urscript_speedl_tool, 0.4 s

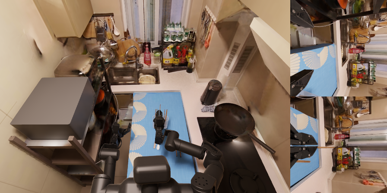R 89 1004 707, 7 16 98, 100 1 -7, 4. L -214 1116 694, 16 28 94, 99 -1 -17, 108. Camera 1306, -2 75 66, 100 3 0

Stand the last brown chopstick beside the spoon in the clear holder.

speedl(in_tool([0.082, -0.017, 0.089, 0.02, 0.48, -0.01]), a=5) # right
rq_move(255) # right
speedl(in_tool([0.000, 0.000, 0.000, 0.00, 0.00, 0.00]), a=5) # left
rq_move(0) # left
